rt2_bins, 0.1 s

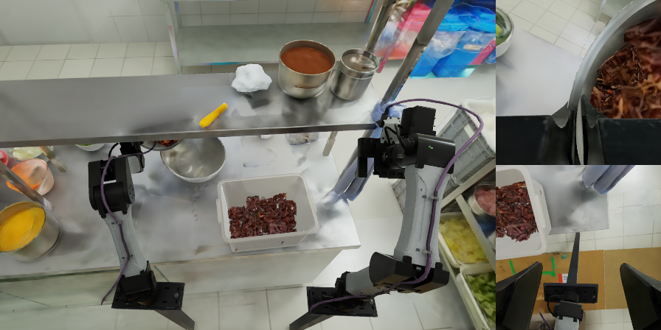R 277 -339 450, 51 1 -86, 0 -100 -2, 87. L 589 467 215, 89 38 -23, 44 -86 27, 4. Camera -162 16 1117, 56 -1 -83, 2 -100 3

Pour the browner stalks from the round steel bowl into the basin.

0 128 128 128 128 128 128 0 131 120 130 139 126 125 255
